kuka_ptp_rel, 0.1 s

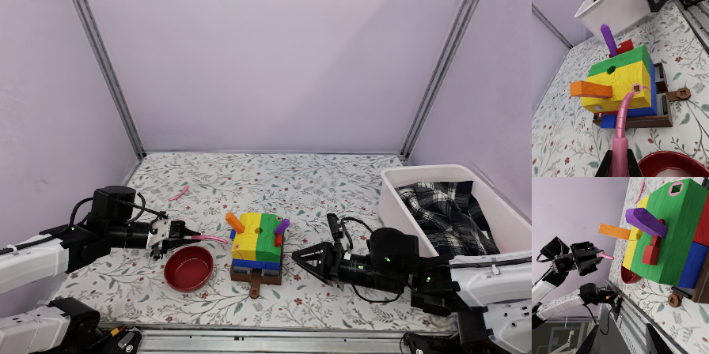R joints 68 69 21 32 -1 71, 129 -57 166, 35 90 -26, 23 -35 -91, 39. L joints -22 54 23 -5 46 57, 193 188 152, 25 -88 -40, -89 -4 -46, 13. Camera -172 9 649, 77 2 -64, 2 -100 -1

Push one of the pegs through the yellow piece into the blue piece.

R: GRIP(39.9)
L: PTP_REL {A1 -0.42, A2 0.35, A3 -0.22, A4 0.83, A5 -0.43, A6 -0.37}
L: GRIP(0.0)
